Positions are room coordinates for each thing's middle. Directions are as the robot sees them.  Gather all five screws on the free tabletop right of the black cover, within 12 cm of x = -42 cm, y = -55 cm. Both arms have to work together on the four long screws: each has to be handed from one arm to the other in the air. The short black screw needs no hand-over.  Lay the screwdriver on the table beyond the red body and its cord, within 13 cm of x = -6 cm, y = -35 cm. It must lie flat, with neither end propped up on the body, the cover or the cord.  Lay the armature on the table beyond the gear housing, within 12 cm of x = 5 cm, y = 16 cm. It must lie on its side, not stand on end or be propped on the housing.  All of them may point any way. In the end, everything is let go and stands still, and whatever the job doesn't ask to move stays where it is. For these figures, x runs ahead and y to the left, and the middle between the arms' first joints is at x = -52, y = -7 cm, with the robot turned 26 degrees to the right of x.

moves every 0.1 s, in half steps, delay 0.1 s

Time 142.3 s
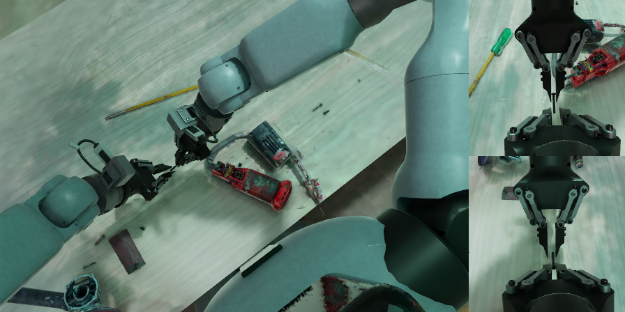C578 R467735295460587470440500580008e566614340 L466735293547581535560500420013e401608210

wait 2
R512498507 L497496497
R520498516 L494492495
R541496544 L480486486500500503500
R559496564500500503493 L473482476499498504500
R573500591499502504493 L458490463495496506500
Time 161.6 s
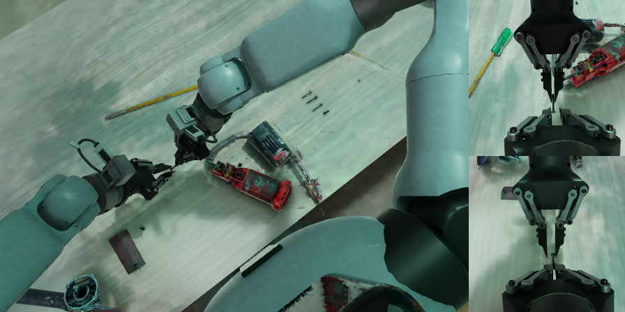C578 R467735295460587471440500580004e568618341 L466735293547581535560500420014e398617203

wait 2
R511498506 L497496497
R519498515 L494490495
R540496540 L481480485500498500540
R556496558499500502496 L472474477500496500540
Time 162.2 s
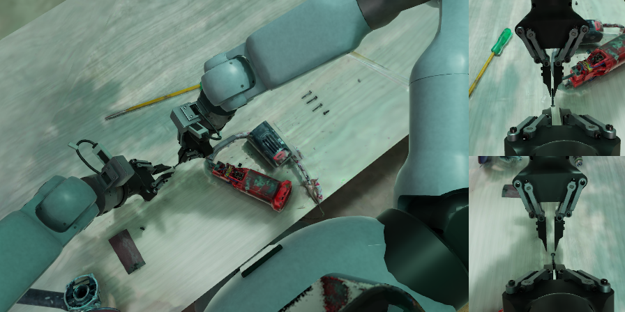C578 R471734298461587470439500579004e573617340 L465733292547581535560499420024e398616198

R568498584497502503496 L458474463501492498540
R575502598496502505496 L448476453504488498540
R578504610498502506496 L442476442504484498534
R579506609496502505496 L441474439503484497521
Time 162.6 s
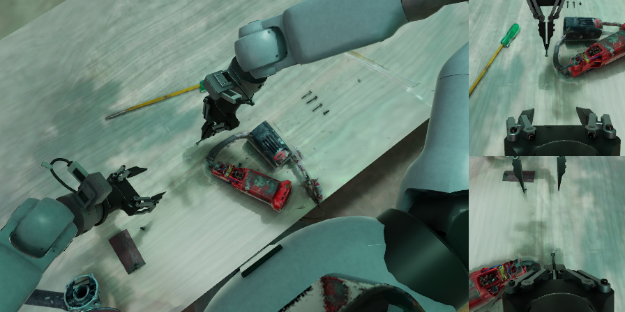C578 R486734316458585467439500579004e588616337 L455729283545580540566500425082e399615181

R583506607495502506496 L440474438504484495508
R586508606498502506496 L437474441505484497500
R595512598498504506496 L438472439504484498500
R598512588496504505496 L437472441504484498500
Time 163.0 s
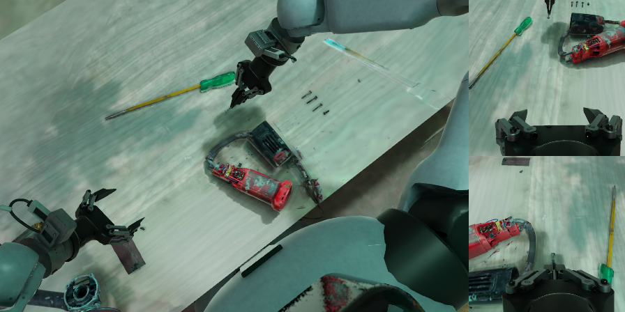C578 R501735333454582465439500579004e600617334 L444725271543578545573500432089e404619159

R612518571496502505496 L437472444505482497500
R617520559496502505496 L437472444505482497500
R627526544495502503496 L436470445505482497500
R627528537496502505496 L431470446506482499500
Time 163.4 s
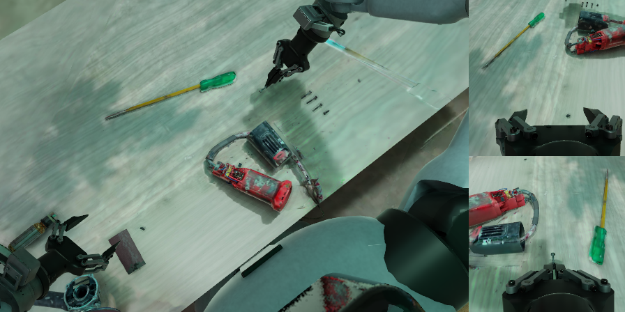C578 R525738346450578462439499579004e611621329 L431719257539576552581499441089e420634133

R609542527496502505496 L431472449506482499500
R590554522496502502496 L435474450504482498500
R555552511 L447482457503486500500
R532546508497502500496 L457486465503490500500
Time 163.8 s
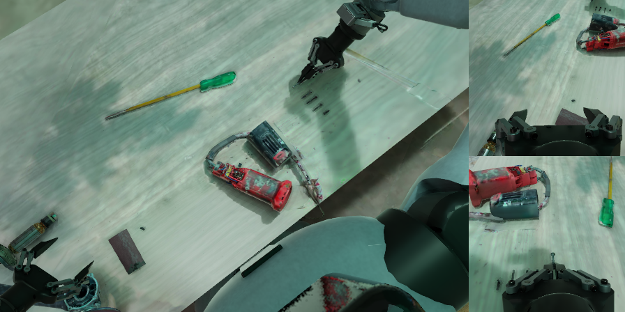C578 R542746350447575461440499580004e615625327 L420715248534574558586499450089e432644123

R510532503e492524506 L471490476503494500500
R507528504e496520502 L477494484502494501500
R502512501500500500514 L489498491
R500504500500498500509 L495500496
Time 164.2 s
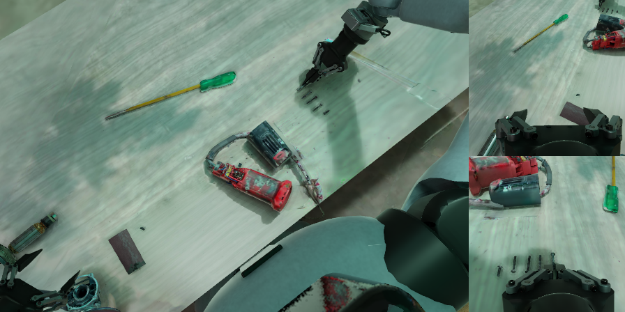C578 R545752351447575460440500580005e613629328 L415713244532573560588500453089e437646120

R499500502502498501506
hold
hold
hold
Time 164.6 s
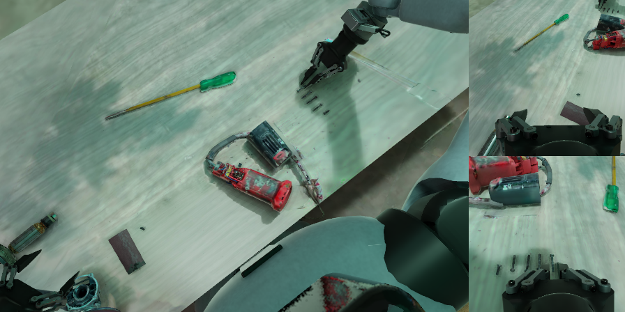C578 R544752351447575460440499580013e613629328 L415713243531573560589500454089e437646120

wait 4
R500488500
R500476500
R503446505500502500540
R506424508500502500540
R520402526502500501540
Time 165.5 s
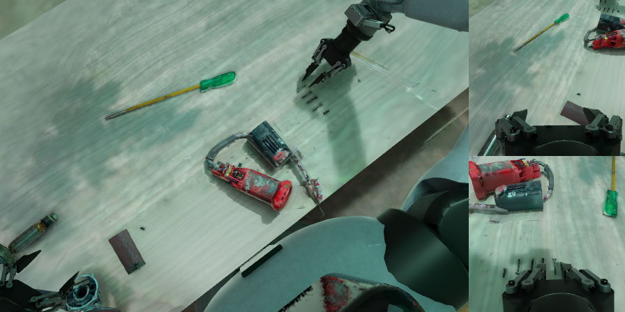C578 R546745351447575460440500580033e617627325 L415713243531573560589500454089e437646120

R531392538502500501540
R531402544502502501535
R528416538502502501522
R520444526502502501508
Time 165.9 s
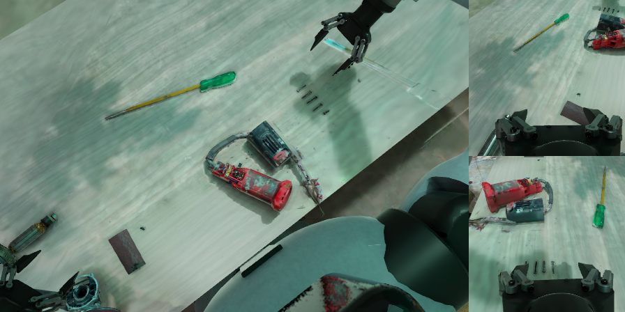C578 R553724357448575459439501579088e625624319 L415713243531573560589500454089e437646120

R512464520
R506484508
R501492506
hold
